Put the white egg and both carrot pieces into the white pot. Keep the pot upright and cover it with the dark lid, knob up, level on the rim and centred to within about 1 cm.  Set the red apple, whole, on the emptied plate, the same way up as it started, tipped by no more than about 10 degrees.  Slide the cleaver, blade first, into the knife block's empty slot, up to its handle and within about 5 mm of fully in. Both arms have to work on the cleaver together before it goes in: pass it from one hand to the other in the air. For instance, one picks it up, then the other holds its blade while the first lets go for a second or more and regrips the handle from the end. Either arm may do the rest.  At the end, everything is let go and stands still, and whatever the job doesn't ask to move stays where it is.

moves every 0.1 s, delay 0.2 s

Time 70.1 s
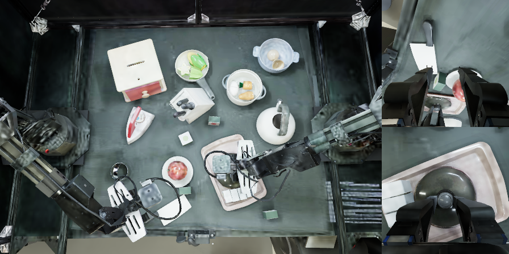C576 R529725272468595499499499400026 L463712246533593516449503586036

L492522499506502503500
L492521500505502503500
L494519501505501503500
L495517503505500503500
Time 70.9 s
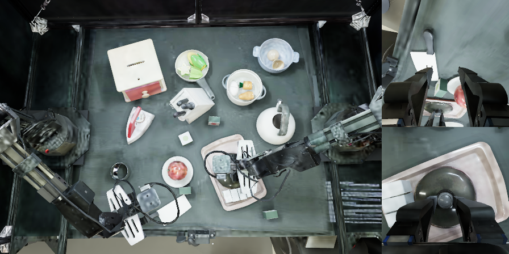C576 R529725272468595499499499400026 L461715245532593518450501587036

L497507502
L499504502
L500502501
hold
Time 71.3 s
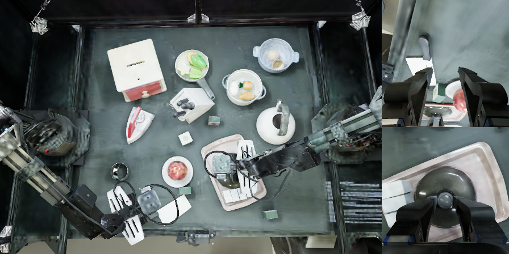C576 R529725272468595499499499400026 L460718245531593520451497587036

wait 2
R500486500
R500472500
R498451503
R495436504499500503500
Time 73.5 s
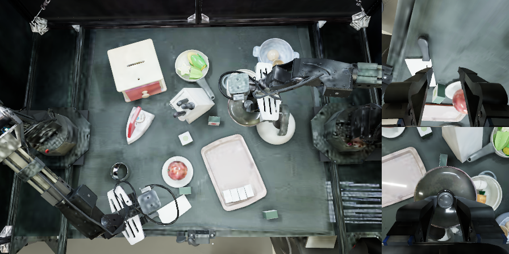C576 R538690317470595499501499400026 L460719245530593520451497587036

R504501543
R502512538
R500521533499502502500
R501526529
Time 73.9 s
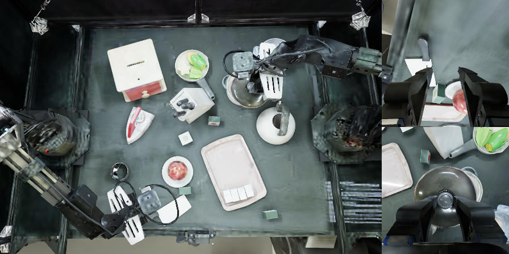C576 R541691331469595499501499400026 L460719245530593520451497587036

R502519518
R501519511
R500520506
R500521505
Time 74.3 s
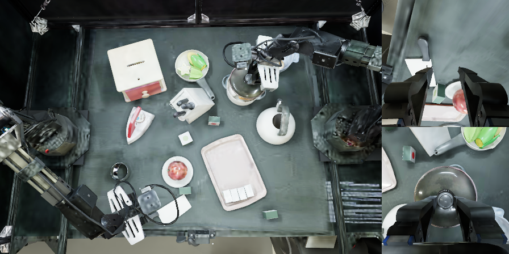C576 R541698339468595499501499400026 L460719245530593520451497587036

R500518505
R500515505
R501510505
R501508504
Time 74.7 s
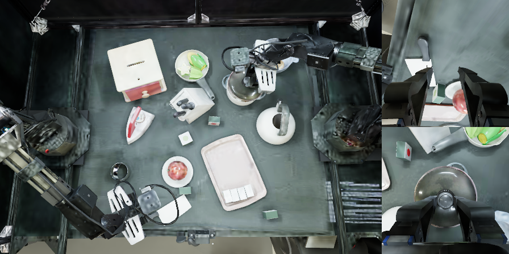C576 R541705339468595498501499400026 L460719245530593520451497587036

R501508503
R500509503
R500509503
R500509503
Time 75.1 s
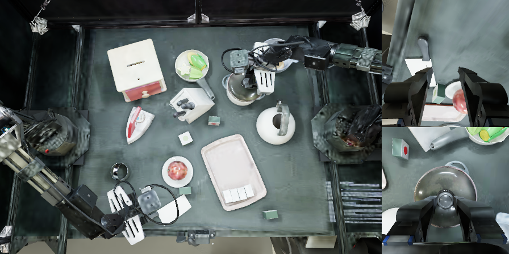C576 R541708340468595498501499400026 L460719245530593520451497587036

R500506503
R501503503
R501501502
R501501503
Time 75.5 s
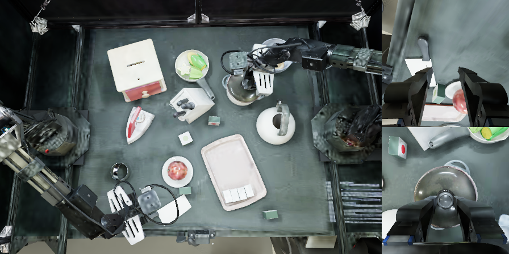C576 R541710340468595498501499400026 L460719245530593520451497587036

R501501503
R501501503
R501501503
R500501502
R501501502
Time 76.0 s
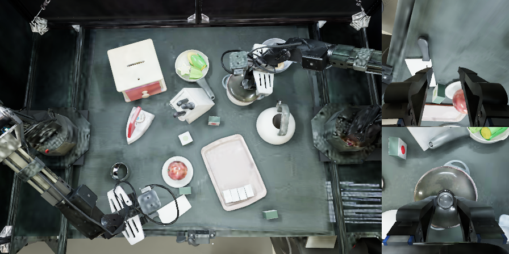C576 R541710340468595498500498400026 L460719245530593520451497587036

hold
hold
hold
hold
R500500500500501500517 L505506490
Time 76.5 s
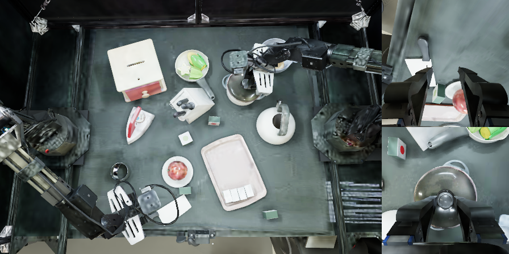C576 R541711340468595498500498400026 L460719245530593520451497587036

R500500500500501500517 L511512480
R500499500500500500511 L513520475
R499499498 L512525475
R498484496496498499500 L508523483
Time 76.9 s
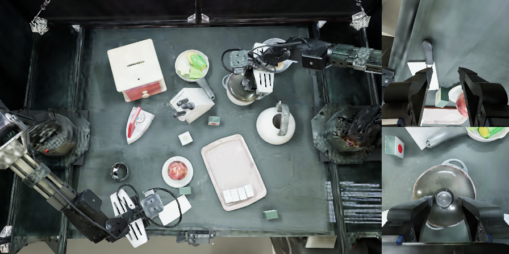C576 R541711341468595499500499400041 L462722242529593521451496587036

R497470494493497497500 L505518490
R495468497494497499500 L503510494
R492465493493496499500 L502504496
R488460487491495499500 L501500497
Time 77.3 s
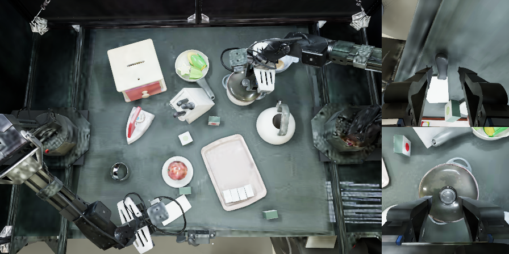C576 R542707339472596493502493400041 L464730238530593521451496587036

R487459484490494498500 L501498497
R485462480488493497500 L501498497499500499465
R484464476484491495500 L501498497499500499465
R482465471483490495500 L500498497499500499479
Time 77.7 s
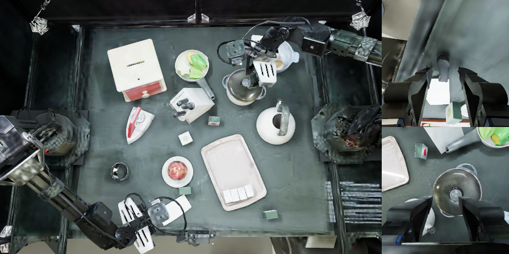C576 R540696336477595481506482402041 L465731238530593521451496587029

R481464469483490495500 L500499499500500499484
R485473476488493497500 L500499499500500500484
R485474474488492497500 L500499499500500500484
R483471472487492497500
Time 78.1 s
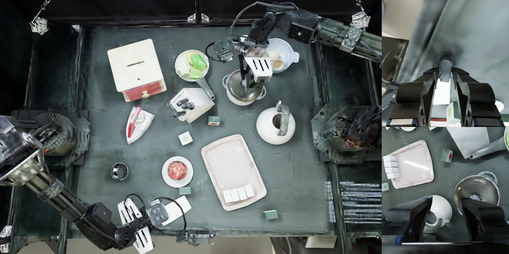C576 R536686328488591461513462408041 L465731237531593521451497587017

R485472472488493497500
R484472470488492497500
R483470468487492497500
R485471470488492498500
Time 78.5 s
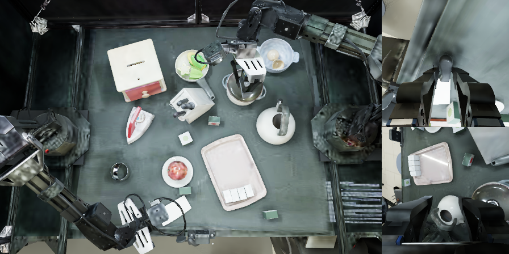C576 R532679320497585447516448416041 L465731237531593521451497587017

R486472472489492499495
R487475475490493499495
R488476477491494499500
R491479479493494499500
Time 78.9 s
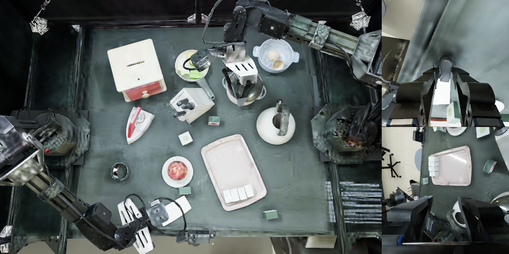C576 R527672312505577436518436425039 L465731237531593521451497587017

R493481483494495500500
R495485487496496502500
R496487489497497502500
R496487490497497502500
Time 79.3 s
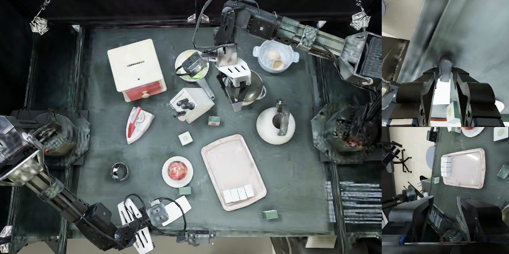C576 R524668307511571430518429431037 L465731237531593521451497587017

R496486488497497501500
R496486488497496501500
R496486487497496502500
R496486488497496502500
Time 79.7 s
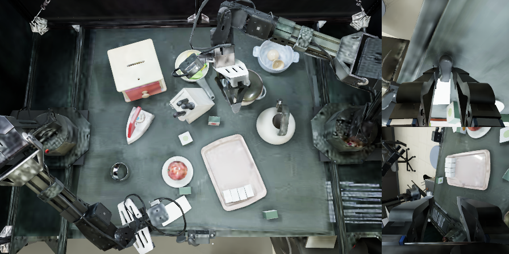C576 R523666305513568428518427434037 L465731237531593521451497587017

R497488490498497502500
R499490493499498502500
R499491494499498503500
R500491494499498503500
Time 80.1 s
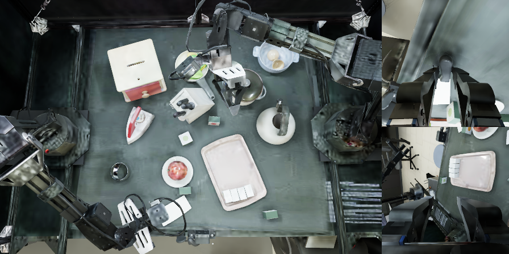C576 R522665303515566427518425436037 L465731237531593521451497587017

R500491494499498503500
R500492495500498503500
R500493496500499503500
R500494497
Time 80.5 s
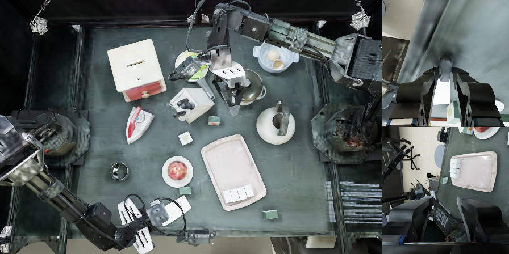C576 R522664303515566426518425437037 L465731237531593521451497587017

R501495498
R501495499
R501497499
R500498499
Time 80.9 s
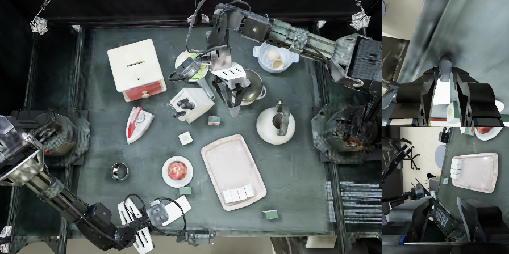C576 R522663302515566426520425437037 L465731237531593521451497587017

hold
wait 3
L500486500
L500471501
L507455508501501500490
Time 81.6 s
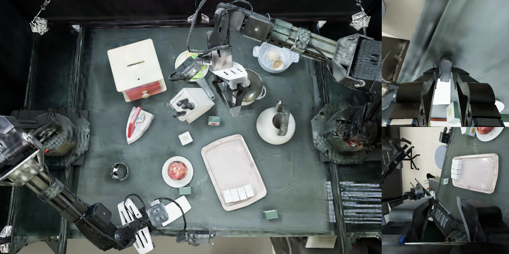C576 R522662302514566426521425437037 L465730237530593521451496587017

L514447515503501500490
L523449527509501503490
L529453537514501505490
L533455543516502505490
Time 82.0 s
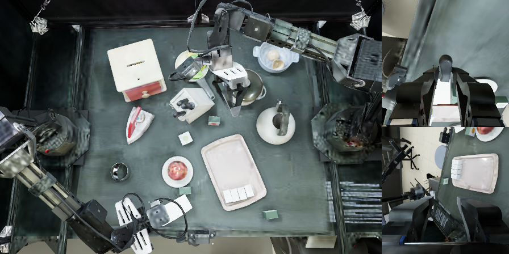C576 R522662302514566426521425437037 L466718239529593524454492588017

L534457546517502505490
L536459547517502505490
L536460548516502505490
L536460548516502505490
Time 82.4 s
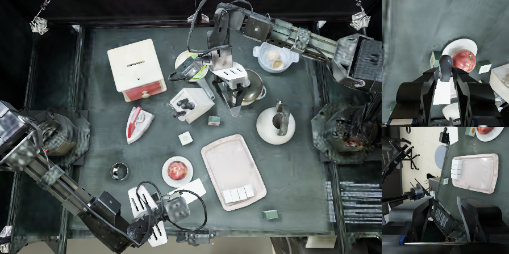C576 R522662302514566426521425437037 L476702253524589539460472587017

L536460549516501505490
L535459549515501504490
L535458549515501504490
L535459548515501504490
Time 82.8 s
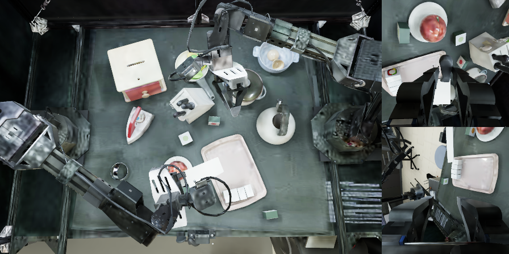C576 R522662302514566426521425437037 L488688268520582554468453582017

L533460547515501504490
L525468537512500502490
L518476528508499501490
L510486517505499500490
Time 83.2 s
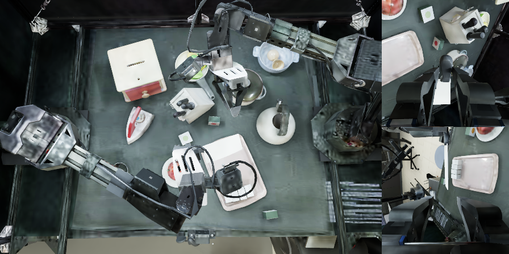C576 R522662302514566426521425437037 L499675282517573566476438574017

L505492510
L503494507
L502496505
L502496505
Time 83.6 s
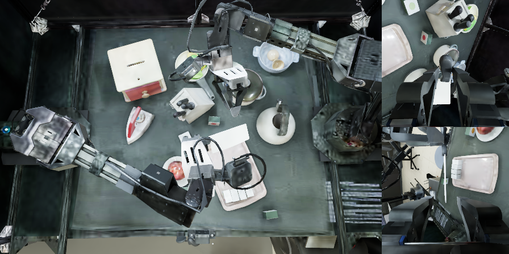C576 R522662302514566426521425437037 L502672286516570570477434571017

L502496505
L501497505
L500499504
L500499502
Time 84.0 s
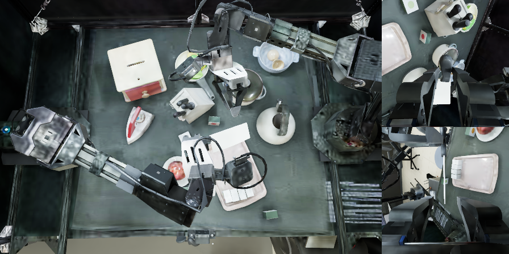C576 R522662302514566426521425437037 L503671287516569570476433571017

hold
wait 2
R501508491
R502515484500500500495
R503518480
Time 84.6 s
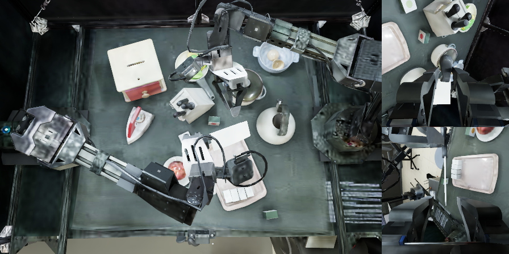C576 R522663301514566426521425437037 L503671288516569571476433570017

R503517482
R503512490
R502510493
R503509493
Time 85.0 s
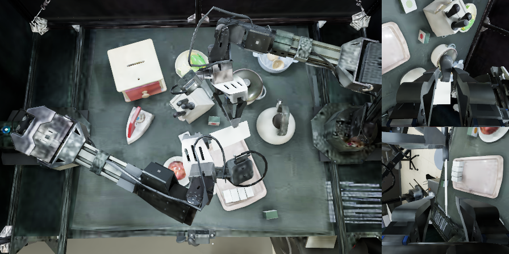C576 R523667295514566426521425437033 L503671288516569571476433570017

R503510492
R503508492
R502509494
R502508494
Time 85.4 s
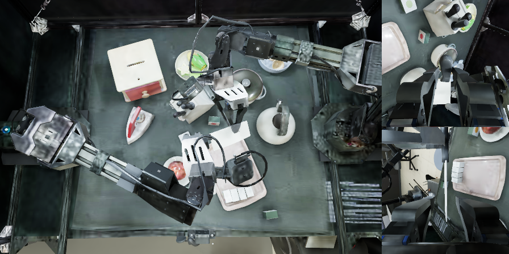C576 R523670293514566426521425437033 L503671288516569571476433570017

R502508494
R502506495
R502505497
R502504499
